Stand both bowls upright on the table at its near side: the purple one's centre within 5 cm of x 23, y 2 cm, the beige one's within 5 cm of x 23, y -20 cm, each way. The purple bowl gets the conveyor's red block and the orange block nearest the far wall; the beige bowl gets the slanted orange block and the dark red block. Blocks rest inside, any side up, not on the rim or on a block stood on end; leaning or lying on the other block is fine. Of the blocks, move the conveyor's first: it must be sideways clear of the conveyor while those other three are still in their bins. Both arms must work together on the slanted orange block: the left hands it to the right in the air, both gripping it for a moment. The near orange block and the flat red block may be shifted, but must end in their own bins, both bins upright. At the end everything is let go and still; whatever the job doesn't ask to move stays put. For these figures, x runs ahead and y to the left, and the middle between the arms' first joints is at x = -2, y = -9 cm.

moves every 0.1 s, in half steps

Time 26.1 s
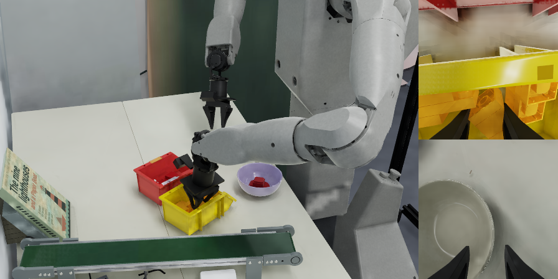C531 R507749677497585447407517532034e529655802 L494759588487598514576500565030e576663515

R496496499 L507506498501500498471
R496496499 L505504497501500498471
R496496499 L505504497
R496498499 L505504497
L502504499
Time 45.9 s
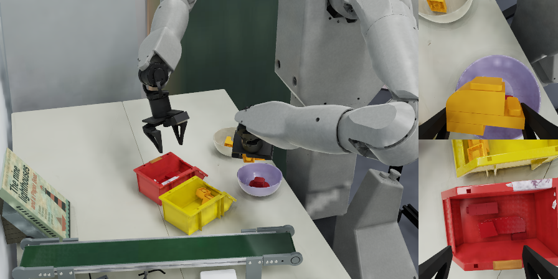C531 R474734621522595476422502437068e479660739 L533736616511582556598500481064e596657509

R516544480505488497500 L529512523502522499490
R521546492505490497500 L532522520499522498490
R510540495504492501500e517544484 L522518517500518500490
R507522496e519544493 L507508511499510502490
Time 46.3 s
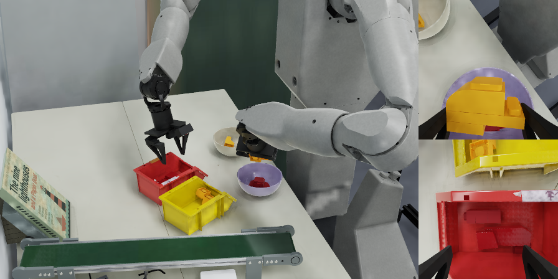C531 R475740619523595480426503432068e479664734 L538739620519582555595499468064e594661511

R516524496 L504512501498506501490
R518530503503496497500 L502518499495506503490e500518508
R509522498 L502520499494508500490e499522510
R507518496502496501500e513526491 L505518504496506499490
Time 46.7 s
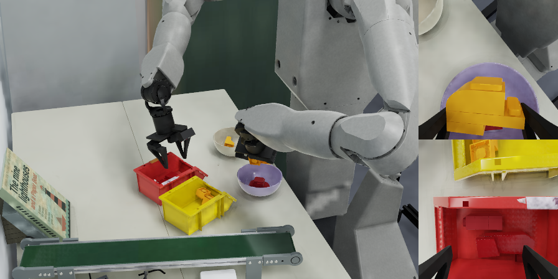C531 R476744619523595481427504431068e481668733 L538742620520584551593500464064e594664512

R507514496e514528496 L507512504
R515520498 L502510501498504501490
R515522500502496499500 L499512498495504503490
R509520498 L501514498496504501490
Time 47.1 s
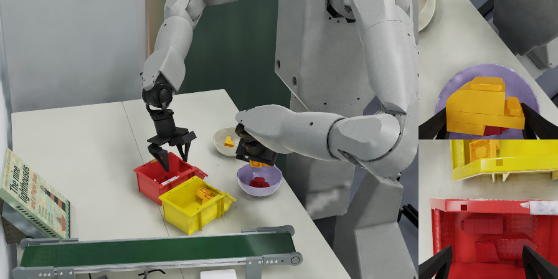C531 R477746618523596482428504430068e483671733 L539744620521585549592500462064e593665513

R507512498 L502508501
R506506500e506514500 L501504498
R504504501e506512500
R510508503
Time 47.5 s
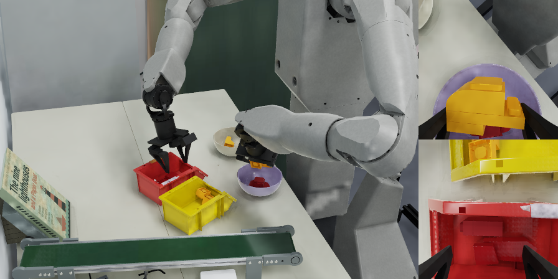C531 R477747618523596482429504430068e483672732 L539745620521585548592499461064e592666513

R506506502
R506506502
R504504501
hold
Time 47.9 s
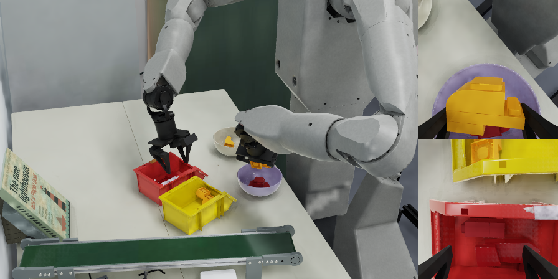C531 R478747618524596482429505430068e483672732 L539745620521585548592499461064e592666513

hold
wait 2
R502506501 L500506500
R504510499500498500500 L502510501
R504512499 L502512501
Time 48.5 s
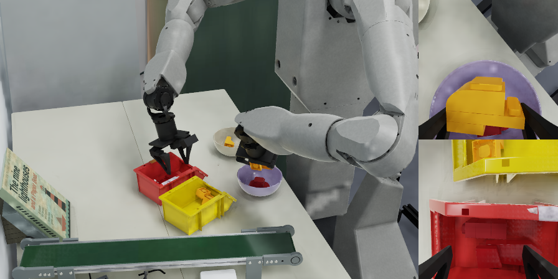C531 R478748618524596483429505429068e484673732 L539746619521586547592498461064e592666513

R504514499 L503510505
R504514499 L503512505
R504512499e510518501 L503512505
R504512499499498502500e512520501 L503512505e510516507
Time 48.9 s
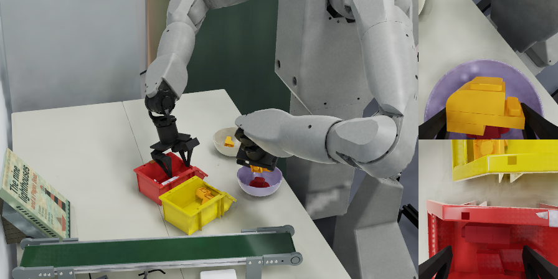C531 R479751618523596483430505429068e485675732 L539748619521586547592499461064e592667513

R508516500 L500512506e510518507
R506512500 L507514506
R503512497 L511514505
R503514497 L503512505
